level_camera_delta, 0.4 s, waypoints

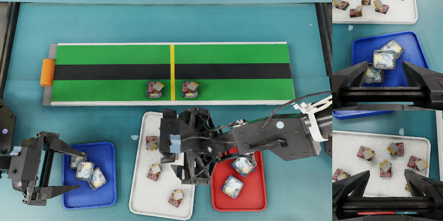R 18 623 91, -54 84 3, 4 -1 100, 60. L -205 652 48, 81 59 -6, -8 0 -100, 62. Camera 685, 0 96 28, 100 0 0

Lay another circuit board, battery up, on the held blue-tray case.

R499498495500499500501 L500500500500500500501
